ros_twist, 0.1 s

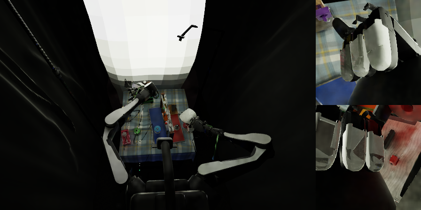R 369 -177 78, -12 31 -94, -92 -38 -1, 42, tips 40 108 71, 45 44 84, 26 79 3, 39 82 -12, 57 74 -22. L 516 197 165, -50 60 -63, 82 8 -57, 50, tips 21 -111 82, 23 -39 88, 19 -76 14, 35 -76 4, 52 -75 -7. Camera -126 46 1162, 52 -3 -85, -4 -100 1

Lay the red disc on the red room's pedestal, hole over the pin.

right_twist: {linear: {x: -0.006, y: -0.012, z: -0.026}, angular: {x: -0.07, y: 0.02, z: 0.05}}
right_gripper: {position: 0.023}
right_thumb: {thumb_x: 0.000, thumb_y: 0.000, thumb_z: 0.000}
right_index: {index_x: 0.000, index_y: 0.000, index_z: 0.000}
right_middle: {middle_x: 0.000, middle_y: 0.000, middle_z: 0.000}
right_ring: {ring_x: 0.000, ring_y: 0.000, ring_z: 0.000}
right_little: {little_x: 0.000, little_y: 0.000, little_z: 0.000}
left_twist: {linear: {x: 0.000, y: 0.000, z: 0.000}, angular: {x: 0.00, y: 0.00, z: 0.00}}
left_gripper: {position: 0.056}
left_thumb: {thumb_x: 0.000, thumb_y: 0.000, thumb_z: 0.000}
left_index: {index_x: 0.000, index_y: 0.000, index_z: 0.000}
left_middle: {middle_x: 0.000, middle_y: 0.000, middle_z: 0.000}
left_ring: {ring_x: 0.000, ring_y: 0.000, ring_z: 0.000}
left_little: {little_x: 0.000, little_y: 0.000, little_z: 0.000}
